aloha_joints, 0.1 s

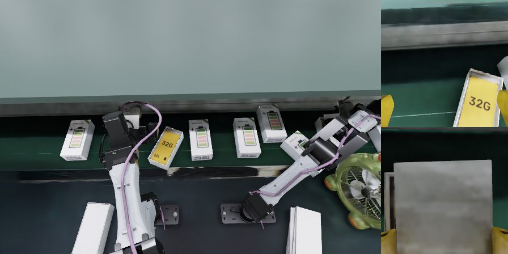R joints -57 132 109 -37 -16 -51, 344 -625 75, 49 -24 -84, -9 -97 23, 78. L joints 17 47 43 -34 16 11, 273 218 217, 80 -4 -59, -4 -100 2, 94. Camera -138 28 849, 54 0 -84, -2 -100 -1
[0.300, 0.822, 0.745, -0.588, 0.281, 0.192, 1.00, -0.993, 2.311, 1.898, -0.645, -0.278, -0.885, 0.82]

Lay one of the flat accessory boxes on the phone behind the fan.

[0.300, 0.822, 0.745, -0.588, 0.281, 0.192, 1.00, -0.996, 2.320, 1.926, -0.782, -0.337, -0.857, 0.39]
